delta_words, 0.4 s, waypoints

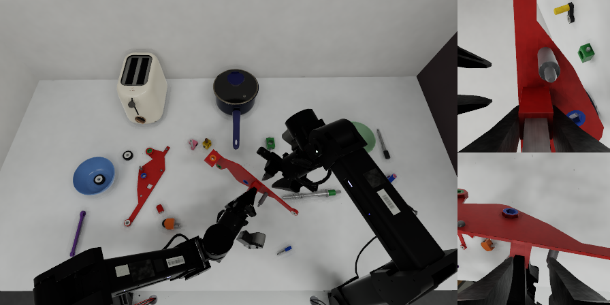R 98 627 226, -46 88 -5, 81 40 -43, 30. L 53 665 212, 54 14 83, -34 94 6, 22. Camera 805, -1 90 44, 100 1 0

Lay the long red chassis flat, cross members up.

R right 101 down 6 near 20 tipaway 29 ccw 25 tipright 15 close 1 L left 27 up 10 near 20 tipnear 30 ccw 4 tipright 12 close 22
